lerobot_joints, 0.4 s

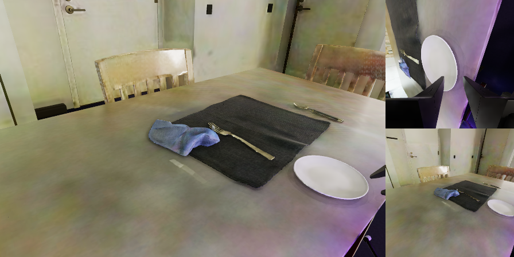R joints -3 57 6 2 -8 82, 236 11 39, 67 10 -74, -73 -10 -68, 30. Camera 194 512 331, 66 -58 -47, -64 -77 3
{"j1.pos": -3.5, "j2.pos": 56.6, "j3.pos": 6.0, "j4.pos": 2.3, "j5.pos": -8.1, "j6.pos": 81.7, "grip.pos": 35}

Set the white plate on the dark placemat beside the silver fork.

{"j1.pos": -3.7, "j2.pos": 61.8, "j3.pos": 5.9, "j4.pos": 7.6, "j5.pos": -8.1, "j6.pos": 81.4, "grip.pos": 35}
